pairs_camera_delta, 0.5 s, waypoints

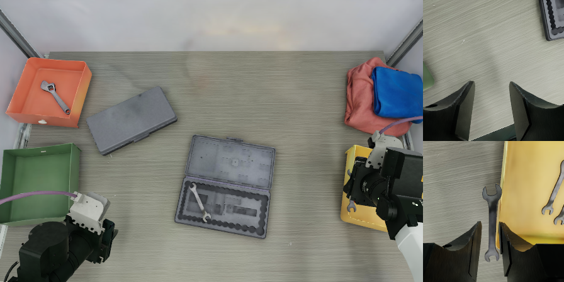R 348 112 761, 8 -18 98, 99 15 -5, 21. L -241 194 708, 28 -38 88, 92 35 -14, 45. Camera 863, 0 -37 -93

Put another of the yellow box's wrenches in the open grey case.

R: position x=-225 y=+15 z=+0 rotation rx=+2.9 ry=-13.7 rz=-30.2 grip=-16 | L: position x=+0 y=+0 z=+0 rotation rx=+0.1 ry=+0.0 rz=+0.0 grip=-1
